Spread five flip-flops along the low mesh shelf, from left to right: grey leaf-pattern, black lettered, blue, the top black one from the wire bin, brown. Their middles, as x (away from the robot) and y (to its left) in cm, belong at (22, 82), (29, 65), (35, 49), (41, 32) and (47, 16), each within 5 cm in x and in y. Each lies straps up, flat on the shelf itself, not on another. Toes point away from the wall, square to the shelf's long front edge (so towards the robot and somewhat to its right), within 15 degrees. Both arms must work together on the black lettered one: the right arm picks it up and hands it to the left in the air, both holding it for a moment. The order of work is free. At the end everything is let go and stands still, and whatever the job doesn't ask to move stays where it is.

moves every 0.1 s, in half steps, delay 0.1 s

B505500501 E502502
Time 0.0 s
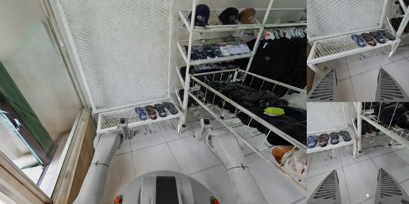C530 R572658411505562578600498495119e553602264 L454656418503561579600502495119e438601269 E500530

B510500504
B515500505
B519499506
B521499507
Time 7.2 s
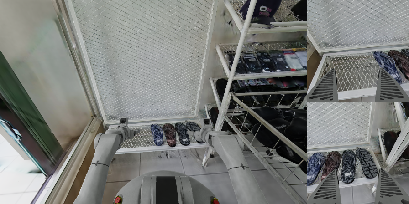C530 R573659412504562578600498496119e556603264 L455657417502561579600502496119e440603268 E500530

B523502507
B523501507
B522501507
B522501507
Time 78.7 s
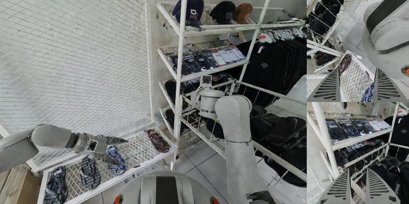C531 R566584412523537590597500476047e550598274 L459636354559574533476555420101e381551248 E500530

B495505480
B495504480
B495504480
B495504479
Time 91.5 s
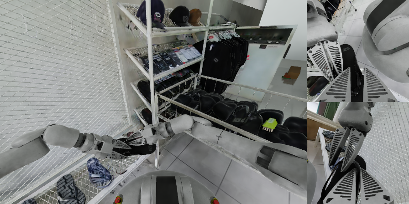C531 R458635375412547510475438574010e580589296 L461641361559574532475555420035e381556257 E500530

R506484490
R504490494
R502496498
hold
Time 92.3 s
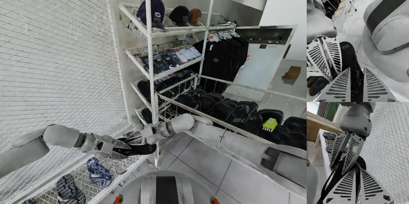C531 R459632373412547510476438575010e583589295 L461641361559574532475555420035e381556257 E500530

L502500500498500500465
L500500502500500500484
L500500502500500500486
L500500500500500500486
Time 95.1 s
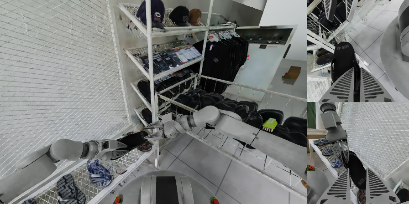C531 R486623380416548524504462592047e601586285 L456649373549568556525550417014e386568247 E500530

R559496532472530503500 L489520530496456486490
R559496534472530501500 L489518532498456486490
R555496534474530501500 L489518534496458486490
R553496533476528503500e498502500 L491518534496458486490
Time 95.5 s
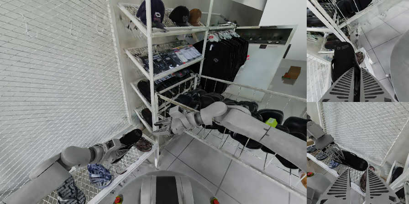C531 R497622386421552531525481595047e603585284 L453654379536566566553544428014e393579244 E500530

R543496525480522503500e494504502 L489514536498456486490
R530500517482518502500 L489516536498456484490
R522496515488514500500 L489516536498458484490
R520494513490512500500 L489518534496458486490
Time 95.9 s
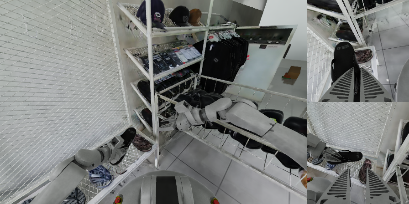C531 R505622391425556536540495592047e603585285 L450658385521565573577536447014e404590245 E500530

R516490514494510502500 L489520534496456486490
R512492514496508502500 L489520534496456484490
R508494508496506500500 L491522534496456484490
R508496506496506500500 L493520534496458484490
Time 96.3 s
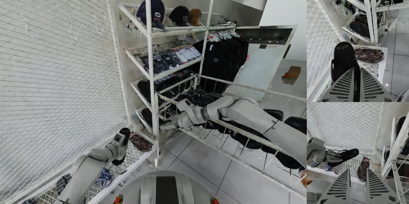C531 R508621393427557538545499589047e603584286 L446663392504566575592527472014e420600249 E500530

R504492506 L495520534496458484490
R500492504 L491520534496456486490
R500494502 L495520534496456484490
R500494504 L499520534496458484490
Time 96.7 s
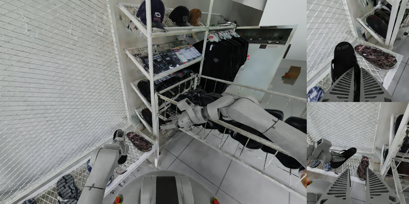C531 R509621393428558538547500588047e602584286 L442668398487569571598518501014e439606257 E500530

R500496502 L501520534496460484490
L503516538498458484490
L503528540500460484490
L511544540500464484490e534478567
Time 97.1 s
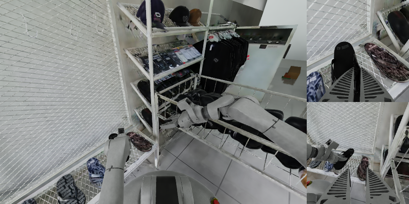C531 R509621394428557538547500588047e602584286 L438674403473573562595509531014e456605268 E500530

L513558530500478490490e495486548
L499564520500490498490
L492560508
L498548504
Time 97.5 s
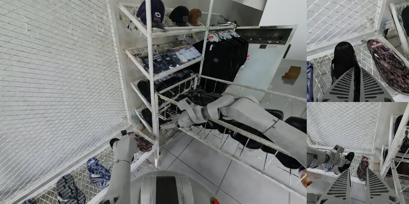C531 R509621394428557539547500588047e602584286 L439686407468575558590504544014e458602276 E500530

L500532504e466500511
L500526504e464500511
L484520502
L494516502
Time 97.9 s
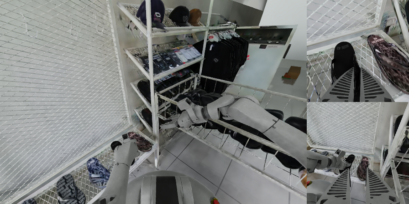C531 R509621394428557539547500588047e602584286 L440693407469576558590504544014e453602278 E500530

L502504506
L504498506e490498504
L504496506
L494498504
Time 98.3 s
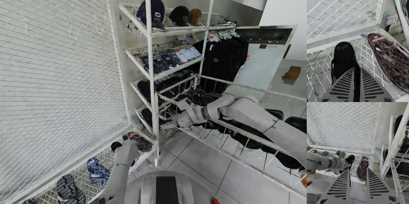C531 R509621394428557539547500588047e602584286 L440695407469575558590504544014e452602279 E500530

hold
L500496502
L500496502
hold
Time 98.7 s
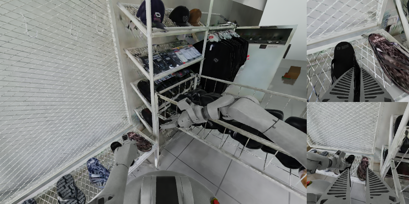C531 R509621394428557539547500588047e602584286 L439695407468575558590504544014e451602279 E500530

hold
hold
L502500500500500500534
L502500500500500500534
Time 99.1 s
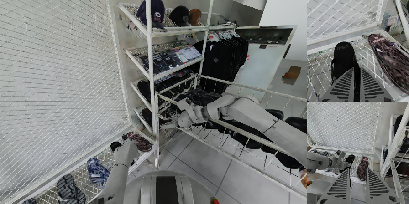C531 R509621394428557539547500588047e602584286 L439695407468575558590504544017e451602279 E500530

L502498500500500500528
L500498500500500500505
L500488498e484500498
L502478496e482502493
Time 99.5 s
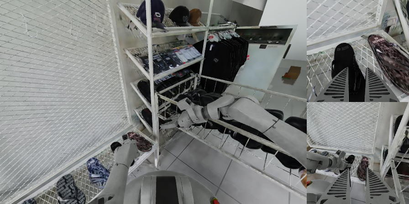C531 R509621394428557539547500588047e602584286 L440694408469575558590503544047e451602279 E500530

L494450490
L500428486
L509410482
L515404476
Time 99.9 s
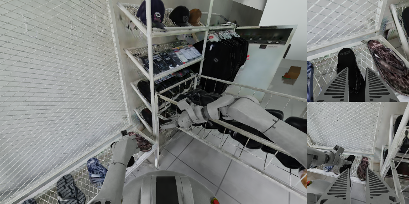C531 R509621394428557539547500588047e602584286 L440682406468575558590504544047e450603276 E500530

L517416474e509506478
L517432474e508504484
L507448478
L509458482
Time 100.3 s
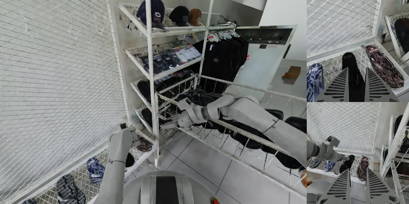C531 R509621394428557539547500588047e602584286 L442666402468575558590504544047e453604272 E500530

L510470486
L508476488
L506482490
L506486492
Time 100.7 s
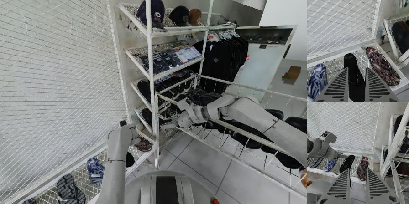C531 R509621394428557539547500588047e602584286 L443660400468575558590504544047e455604271 E500530

L506494496
L504498498
hold
hold
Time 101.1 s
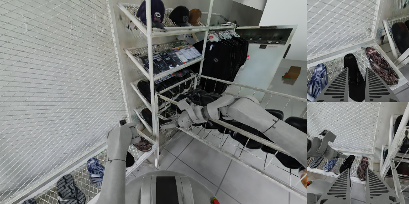C531 R509621394428557539547500588047e602584286 L444658399468575558590504544047e456604271 E500530

hold
hold
hold
hold
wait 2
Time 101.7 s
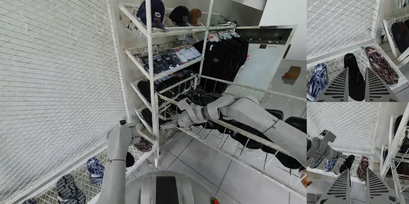C531 R509621394428557539547500588047e602584286 L444658399468575558590504544047e456604271 E500530

hold
hold
hold
hold
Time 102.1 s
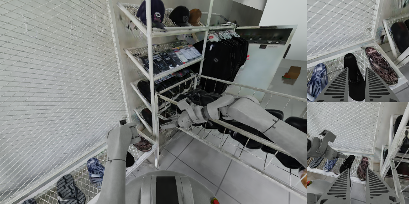C531 R509621394428557539547500588047e602584286 L444658399468575558590504544047e456604271 E500530

hold
hold
hold
hold
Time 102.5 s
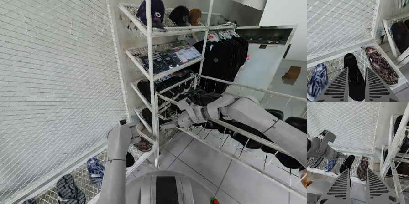C531 R509621394428557539547500588047e602584286 L444658399468575558590504544047e456604271 E500530

done
